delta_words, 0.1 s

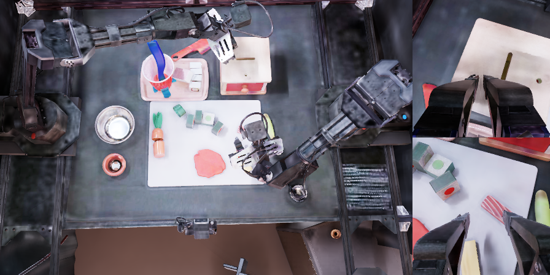R 121 1002 245, -26 68 68, 93 -1 36, 38. L 88 931 507, 58 79 21, 34 0 -94, 5. Camera 1070, 1 97 24, 100 -1 0

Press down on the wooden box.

R right 2 up 8 away 31 tipnear 2 cw 4 tipright 1 open 5 L right 8 up 8 away 7 ccw 1 close 5
